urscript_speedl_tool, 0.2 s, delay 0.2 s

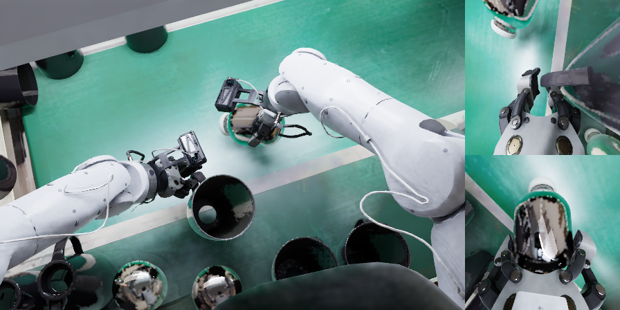R 62 896 405, -27 96 8, 32 2 95, 110. L -84 908 280, 61 73 32, 44 4 -90, 10. Camera 1018, 0 94 34, 100 0 0

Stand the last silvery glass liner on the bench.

speedl(in_tool([-0.262, 0.013, -0.058, 0.05, -0.73, 0.15]), a=5) # right
rq_move(109) # right
speedl(in_tool([-0.011, 0.070, 0.117, -0.17, 0.22, -0.21]), a=5) # left
rq_move(255) # left
